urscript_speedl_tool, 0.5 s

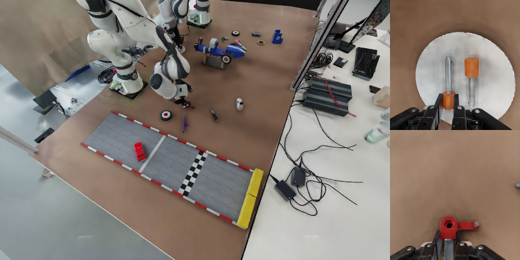R -69 848 765, 35 86 36, 71 0 -70, 24. L -142 843 1409, 27 96 -4, -85 26 47, 18. Camera 869, -1 83 56, 100 2 0

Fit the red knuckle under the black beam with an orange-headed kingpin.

speedl(in_tool([0.136, -0.075, -0.069, 0.14, -0.11, -0.05]), a=5) # right
rq_move(255) # right
speedl(in_tool([0.000, -0.001, -0.001, 0.00, 0.00, 0.00]), a=5) # left
rq_move(255) # left
